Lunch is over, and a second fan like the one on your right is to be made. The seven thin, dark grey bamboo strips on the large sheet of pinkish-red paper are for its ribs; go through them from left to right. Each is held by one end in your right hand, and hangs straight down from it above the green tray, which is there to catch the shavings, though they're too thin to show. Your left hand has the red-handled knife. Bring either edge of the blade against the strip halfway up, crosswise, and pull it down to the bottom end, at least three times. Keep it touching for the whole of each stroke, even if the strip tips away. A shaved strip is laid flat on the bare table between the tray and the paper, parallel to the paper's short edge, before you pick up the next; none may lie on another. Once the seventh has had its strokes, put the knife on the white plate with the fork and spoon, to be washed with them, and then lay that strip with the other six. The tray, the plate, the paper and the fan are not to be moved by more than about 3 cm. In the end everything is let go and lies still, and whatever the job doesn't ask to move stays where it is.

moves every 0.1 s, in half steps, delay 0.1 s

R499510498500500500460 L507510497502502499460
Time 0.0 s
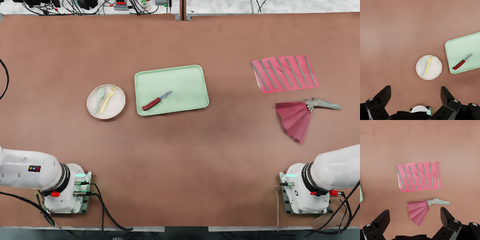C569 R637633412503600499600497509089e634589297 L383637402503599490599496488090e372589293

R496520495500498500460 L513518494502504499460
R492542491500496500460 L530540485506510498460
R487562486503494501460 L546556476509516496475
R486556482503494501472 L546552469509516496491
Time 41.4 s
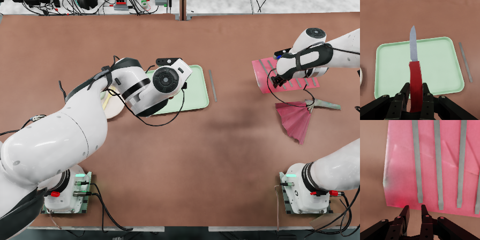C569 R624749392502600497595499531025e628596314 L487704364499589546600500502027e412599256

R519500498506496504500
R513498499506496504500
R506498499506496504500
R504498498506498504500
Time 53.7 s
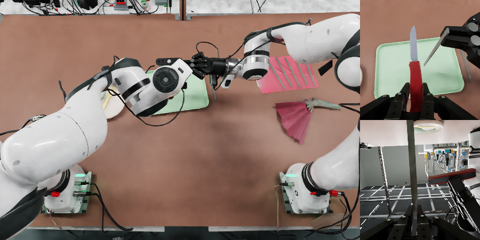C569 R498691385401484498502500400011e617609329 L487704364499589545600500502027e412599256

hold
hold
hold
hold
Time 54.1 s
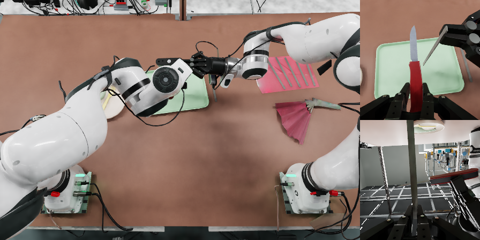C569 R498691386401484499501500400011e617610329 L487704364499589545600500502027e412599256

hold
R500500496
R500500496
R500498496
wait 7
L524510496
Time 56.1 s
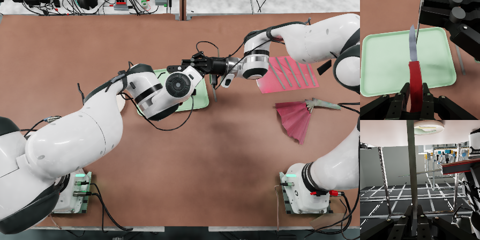C569 R499692386401485498502500400012e617610329 L497714360501591541600499501027e419602260

R498496496 L508582523510498502490
R498498496 L507582525510498502490
R498498496 L504584524510498502490
L502584525510498502490
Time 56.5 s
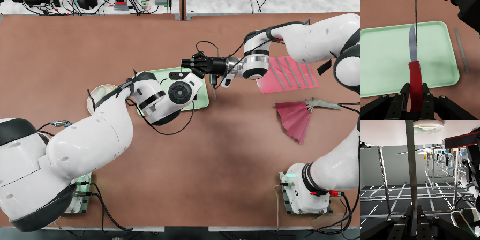C569 R499691386401484498502500400011e617610329 L498723360501591542600499501027e424606261

L500586526508498503490
L501586528508498503490
L501588528508498503490
L499586529508498503490
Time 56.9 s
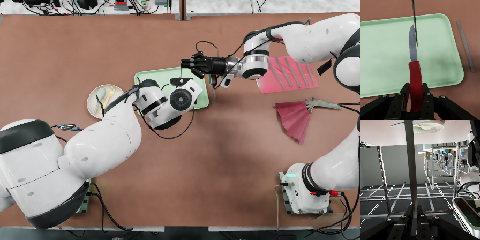C569 R498691385401484498502500400011e617610329 L499733360501591542600498501027e429611262

L497586528508498503490
L466568528508498503490
L438552527508498503490
L431498526506496504490
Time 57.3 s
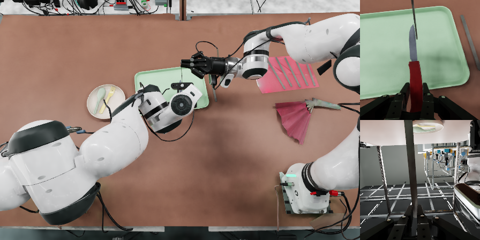C569 R498691385401484498502500400011e617610329 L499741360501590543600499500027e433615263

L432448519504498505490
L451396513
L465362500
L478350490
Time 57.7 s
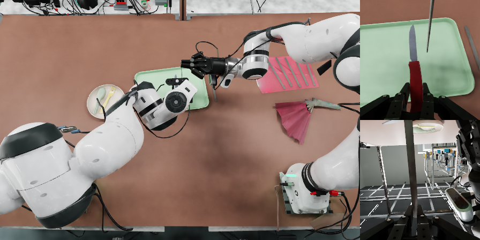C569 R498691385401484498502500400011e617610329 L494733364500588547600499502027e430612261

L486350489
L496384491
L509414496
L518466501
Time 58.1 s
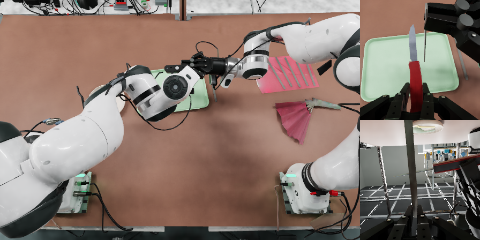C569 R498691385401484498502500400011e617610329 L495711363501590545600498501027e419603258

L522506506
L522536510505498507490
L522558515507498506490
L516568521507496506490
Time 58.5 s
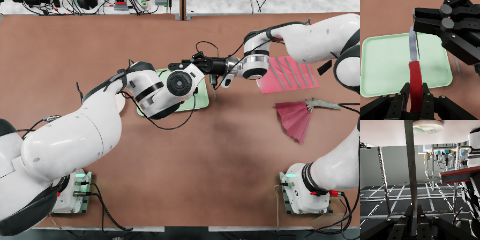C569 R499691385401484498502500400011e617610329 L499709360502591542600498500027e418602259

L513576525509496505490
L512580528510496502490
R497498499 L512584528510496502490
R497498499 L511584526510496502490
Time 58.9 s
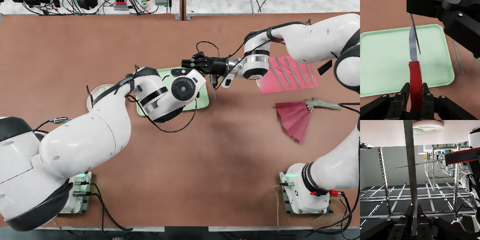C569 R499692385401485498502500400011e617610329 L501718360501591542600499501027e423605261

R497498499 L511586526510498502490
L511586526510498502490
L512588528508498503490
L512588528508496503490
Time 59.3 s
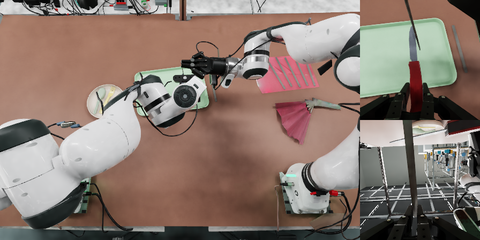C569 R499691385401484498502500400011e617610329 L502728360501591542600499500027e428610261

L510590528508496503490
L508588529508496503490
L506588528508496503490
L474572526508496503490
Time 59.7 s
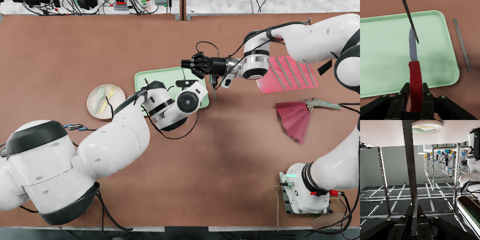C569 R499691385401484498502500400011e617610329 L504737360501591543600499500027e433615263

L443556525508496503490
L432500523505496502490
L427450519
L438398512
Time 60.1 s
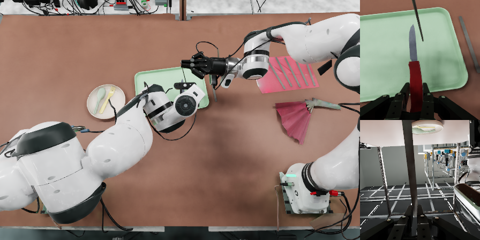C569 R499691385401484498502500400011e617610329 L501741362500589545600499501027e434617263

L447364499
L458352488
L465352485495502504490
L479388487
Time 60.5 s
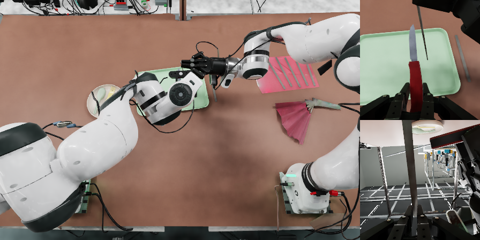C569 R499691385401484498502500400011e617610329 L498720365501589546600498502027e426608260

L494420492
L507474497
L519510503503500507490
L523540507505500507490
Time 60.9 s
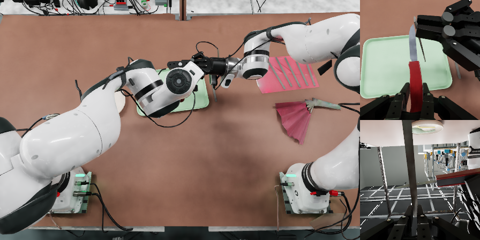C569 R499691385401484498502500400011e617610329 L499707362502590543600497502027e418601260

L527558512506500508490
L522570521508498508490
L522576525509496505490
L525580526511496504490
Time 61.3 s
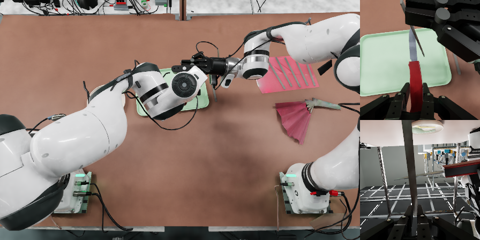C569 R499691385401484498502500400011e617610329 L502713360501591541600499501027e420603261

L525584526510498502490
L523586527510498502490
L522586525510498502490
L520586526508498503490
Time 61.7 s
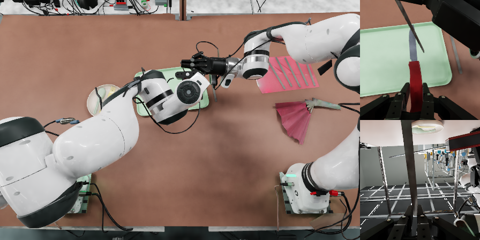C569 R499691385401484498502500400011e617610329 L505722360501591542600499501027e426608262

L520588526508496503490
L520588526508496503490
L519590529508496503490
L516590528508498503490
